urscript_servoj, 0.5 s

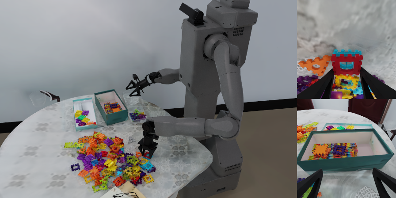R joints 30 -3 -2 125 -4 -27 -1, 449 -246 141, 93 -2 -37, -2 -100 0, 89. L joints 22 50 -47 -99 -52 -11 78, 508 291 25, 12 12 -99, -65 76 2, 47. Camera 942 1492 1309, -29 -77 -56, -94 35 0
servoj([0.5233, -0.0524, -0.0368, 2.1767, -0.0692, -0.4656, -0.0124]) # right
rq_move(2) # right
servoj([0.3871, 0.8767, -0.8272, -1.7212, -0.9033, -0.1845, 1.3638]) # left
rq_move(123) # left

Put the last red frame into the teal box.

servoj([0.3953, 0.8913, -0.8103, -1.7541, -0.8839, -0.1757, 1.3907]) # left
rq_move(152) # left
